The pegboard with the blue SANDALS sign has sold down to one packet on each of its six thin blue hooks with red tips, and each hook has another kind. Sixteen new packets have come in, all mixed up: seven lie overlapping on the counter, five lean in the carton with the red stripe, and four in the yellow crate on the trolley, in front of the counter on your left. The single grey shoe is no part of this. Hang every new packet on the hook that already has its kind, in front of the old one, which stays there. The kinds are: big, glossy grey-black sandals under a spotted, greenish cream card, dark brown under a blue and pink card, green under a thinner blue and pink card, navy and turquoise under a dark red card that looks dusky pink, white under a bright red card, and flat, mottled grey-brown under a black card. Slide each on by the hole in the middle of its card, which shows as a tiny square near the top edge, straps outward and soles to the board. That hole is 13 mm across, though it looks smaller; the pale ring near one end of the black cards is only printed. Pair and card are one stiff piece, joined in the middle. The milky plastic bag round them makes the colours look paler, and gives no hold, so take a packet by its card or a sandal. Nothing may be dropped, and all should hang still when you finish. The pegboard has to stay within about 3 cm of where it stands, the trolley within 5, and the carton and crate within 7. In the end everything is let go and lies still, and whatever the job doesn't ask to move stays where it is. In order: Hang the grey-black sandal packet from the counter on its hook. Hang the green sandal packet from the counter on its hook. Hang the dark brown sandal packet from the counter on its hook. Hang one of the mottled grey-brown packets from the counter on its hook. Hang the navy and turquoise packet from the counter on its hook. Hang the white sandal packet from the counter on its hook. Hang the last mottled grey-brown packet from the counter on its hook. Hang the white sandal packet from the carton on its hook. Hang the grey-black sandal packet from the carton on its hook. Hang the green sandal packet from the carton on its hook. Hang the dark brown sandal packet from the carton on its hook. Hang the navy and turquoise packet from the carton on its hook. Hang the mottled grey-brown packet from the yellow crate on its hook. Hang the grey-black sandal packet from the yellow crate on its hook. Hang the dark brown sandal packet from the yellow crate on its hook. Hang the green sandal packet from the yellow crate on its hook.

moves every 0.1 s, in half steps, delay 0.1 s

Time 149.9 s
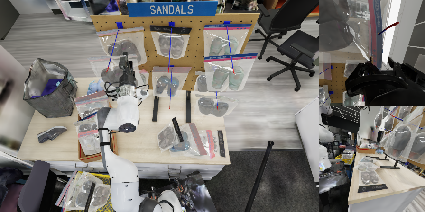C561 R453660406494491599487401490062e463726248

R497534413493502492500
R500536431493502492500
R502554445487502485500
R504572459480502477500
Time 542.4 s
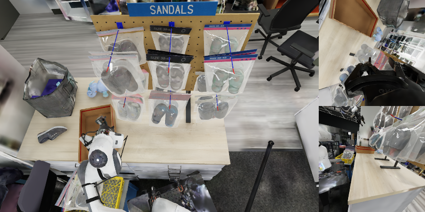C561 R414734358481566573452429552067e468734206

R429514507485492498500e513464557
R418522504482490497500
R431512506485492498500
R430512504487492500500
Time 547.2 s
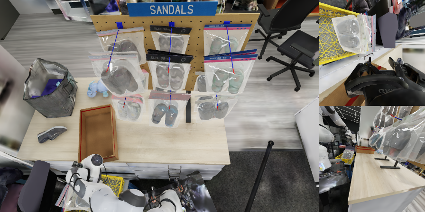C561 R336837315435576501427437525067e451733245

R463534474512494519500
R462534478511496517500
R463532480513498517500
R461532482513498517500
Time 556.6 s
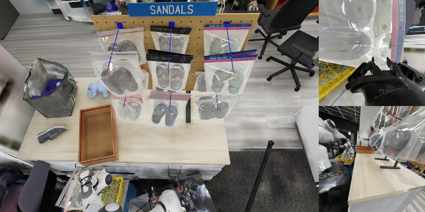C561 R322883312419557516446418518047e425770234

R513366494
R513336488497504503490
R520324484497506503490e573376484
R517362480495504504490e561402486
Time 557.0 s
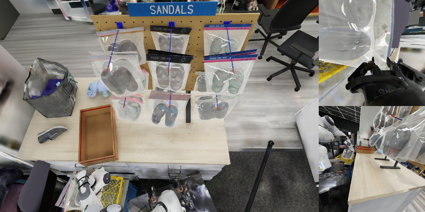C561 R324870313421558518444419516047e429762232

R527372473498508501490
R539382471503512495490
R554374471510520491490
R564362470514524490490
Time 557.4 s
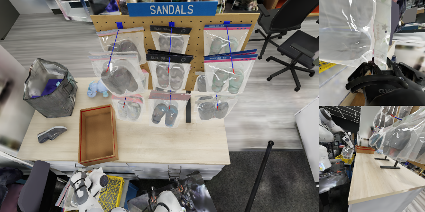C561 R328853311423559525443419517047e437750228

R575354478518528490490
R583354485520528492490e587432455
R593360505522528491490e580446455
R598368521525530493490
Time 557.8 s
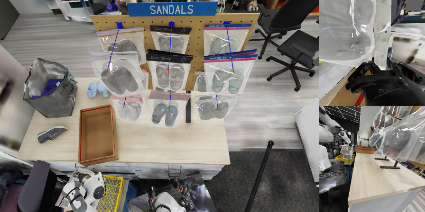C561 R339833309433560543440421516047e447742220

R605380535525530493490
R606386546525530493490
R610394555524528495490
R613400562524528495490
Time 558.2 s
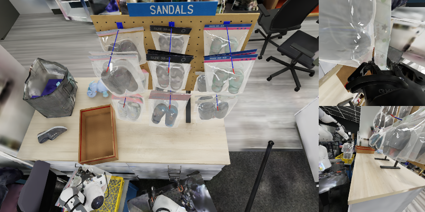C561 R357814315446555564440422515047e457738212

R603416559522524496490
R592430556520520496490
R580440551519516494490
R558456539515512495490
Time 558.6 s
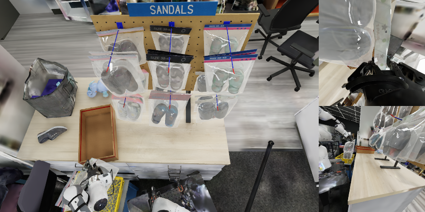C561 R370804322454550573441421517047e462736209

R559458537515512495490
R564458539515512495490
R574454545518514497490
R559460537516510497490
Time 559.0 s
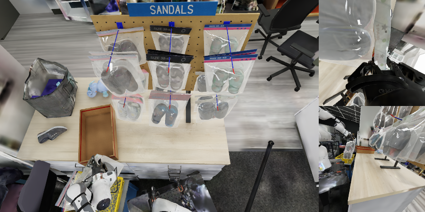C561 R380798327460547579441421517047e464737206

R563462537516510497490
R567462536516510497490
R575460542516512497490
R560468534512508498490
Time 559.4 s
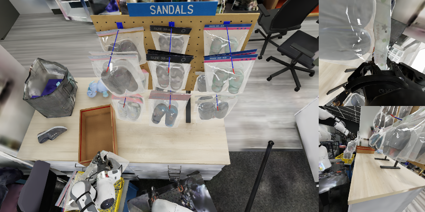C561 R390794332466543584442420517047e466738203

R563470535512508498490
R565472537510506499490
R575470542513508500490
R560474534510504499490
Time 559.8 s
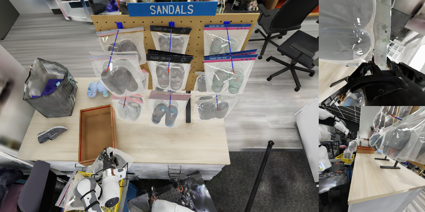C561 R401790337471539587443420518047e467739200

R565476535510506499490
R569478534510506499490
R578478537510506499490
R564480531508504500490
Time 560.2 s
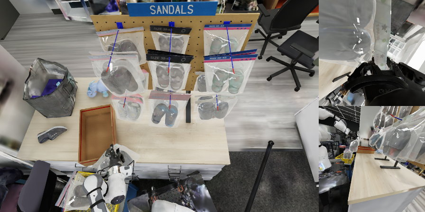C561 R412788342476537590445419519047e468741198

R567482530508504500490
R569482529506504500490
R579484533506504500490
R564486527506502500490e493526477
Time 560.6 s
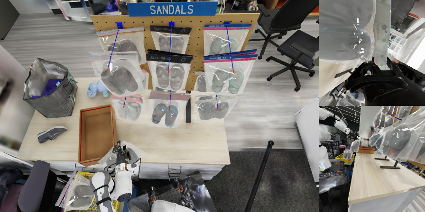C561 R423786346479535591447417520047e468743196

R569488527506502500490e493528477
R573488528504502501490
R582488530504504501490
R566488526e489522484
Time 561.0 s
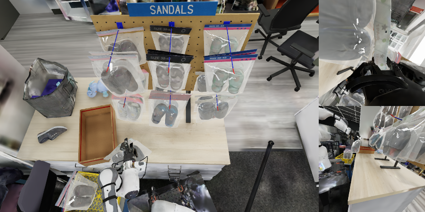C561 R434786350482534592450416521047e468744194

R568488525504502501490e488520487
R573490526502502501490
R584488531502504501490
R571488529e482514497
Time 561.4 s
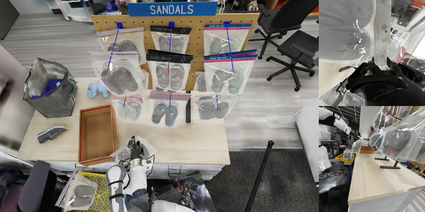C561 R445785353484534593453415523047e469745193

R574488530502502499490e482510501
R579488533502502499490
R589486534502504501490
R574486530
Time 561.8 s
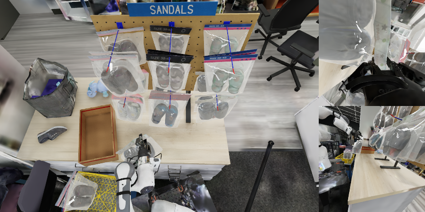C561 R457785356485534593456414524047e469744193

R576484529502504499490
R578482531501504498490
R589480532502504499490
R573484528
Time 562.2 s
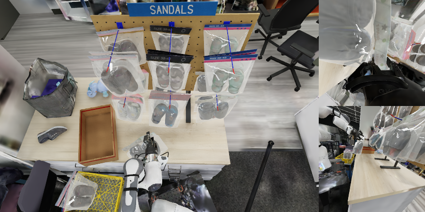C561 R468784359488534593460412527047e468744195

R578484529501502498490
R580482530501502498490e497474532
R589480532501502498490e501468537
R574484530
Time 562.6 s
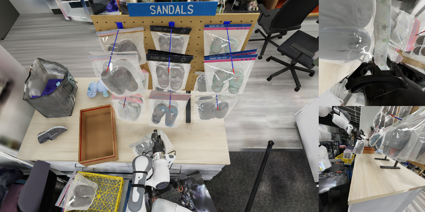C561 R480782361490533594464411528047e468742197

R578484531499500498490
R581482532499502498490
R591476531500504500490
R575478528
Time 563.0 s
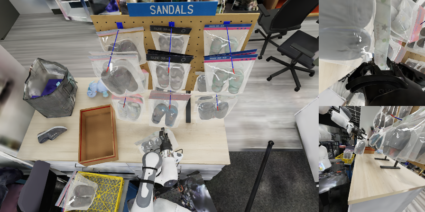C561 R491780364491533594467410529047e469738200

R577476527502502499490
R581472528504502499490
R593466531504504499490
R578468529
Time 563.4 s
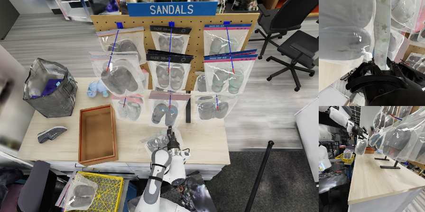C561 R503779365493533594471409530047e470735203

R581468528504502499490
R583466527504502499490
R595464526504504501490
R580468524506504498490e516470541
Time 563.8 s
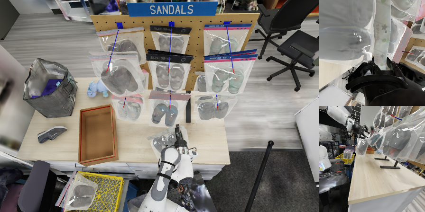C561 R514776366495532595475408530047e471732207

R584468523506504498490e519470542
R587468520504504499490
R598466519504504501490
R583468519
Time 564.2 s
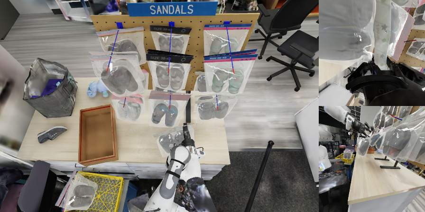C561 R526774367498531595479407530047e474729211

R587468518506502500490
R590470515506504500490
R602468513506504500490
R587470511
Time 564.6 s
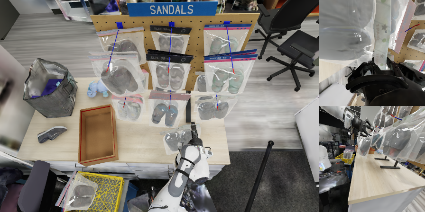C561 R537772367500529596484405528047e477726215

R589470511504504499490
R593472510504504499490
R603470509504504501490
R586474510
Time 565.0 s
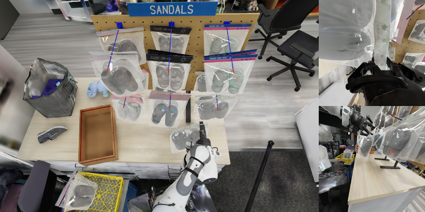C561 R549770367503527596487405528047e479724219

R592474508504504501490
R593474505505504503490
R604472504505506503490
R587474505
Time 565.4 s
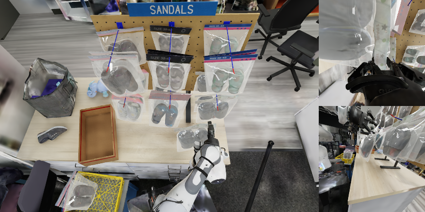C561 R561768366505526596491404526047e483722223

R591476504503504503490
R593476503503504503490
R602474501504504505490
R586474501503504503490
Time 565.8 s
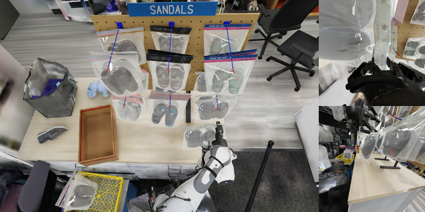C561 R573767365508525597495403525047e487720227

R581472507503504503490
R570468510503502503490
R564466512503502503490
R559466509
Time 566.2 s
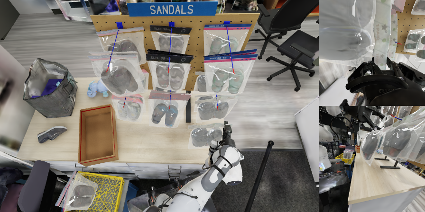C561 R584765365510524597499403524047e491718232

R553460516501500502490
R548454519501500502490
R535454521e525496520
R527456521e519496515
